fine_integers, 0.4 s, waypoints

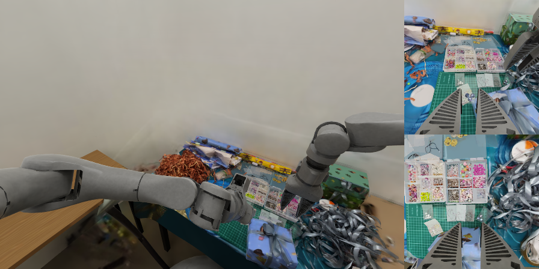R 272 -309 117, 5 2 -100, -52 -85 -5, 42. L 276 -146 120, 49 -46 -74, -58 -81 11, 34. Base. Camera -118 25 675, 86 0 -51, 0 -100 0
27160,-30916,11659,-29878,8460,-617,4230,27621,-14598,11974,25548,-7594,9229,3418,0,0,0

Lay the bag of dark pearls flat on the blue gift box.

25399,-33514,11311,-28337,12317,-946,4308,21817,-15637,11911,27981,-6489,6260,3069,-16,0,-3
